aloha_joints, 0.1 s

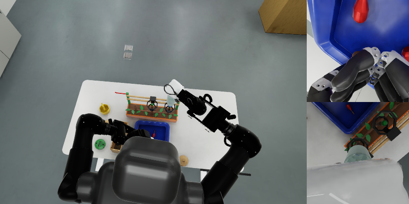R joints 91 -39 17 92 -106 44 -1, 468 -113 299, 0 1 -100, 72 69 0, 49, tips -37 123 192, -35 193 197, -41 131 146, -61 134 136, -82 139 129. L joints -79 3 16 -90 74 -27 19, 203 4 33, -67 12 -73, 38 -79 -48, 29, tips 52 110 186, 56 176 197, 56 125 144, 76 130 135, 97 134 126. Camera -5 -34 1180, 44 2 -90, 8 -100 2
[-1.380, 0.057, 0.287, -1.569, 1.298, -0.466, 0.338, 0.30, 0.052, 0.110, 0.186, 0.056, 0.176, 0.197, 0.056, 0.125, 0.144, 0.076, 0.130, 0.135, 0.097, 0.134, 0.126, 1.596, -0.689, 0.290, 1.598, -1.850, 0.770, -0.026, 0.53, -0.037, 0.123, 0.192, -0.035, 0.193, 0.197, -0.041, 0.131, 0.146, -0.061, 0.134, 0.136, -0.082, 0.139, 0.129]

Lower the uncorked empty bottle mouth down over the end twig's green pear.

[-1.379, 0.056, 0.287, -1.569, 1.298, -0.466, 0.337, 0.50, 0.052, 0.110, 0.186, 0.056, 0.175, 0.197, 0.056, 0.125, 0.144, 0.076, 0.130, 0.135, 0.097, 0.134, 0.126, 1.590, -0.688, 0.284, 1.600, -1.849, 0.760, -0.033, 0.00, -0.037, 0.123, 0.192, -0.035, 0.192, 0.197, -0.041, 0.131, 0.146, -0.061, 0.134, 0.136, -0.082, 0.139, 0.129]
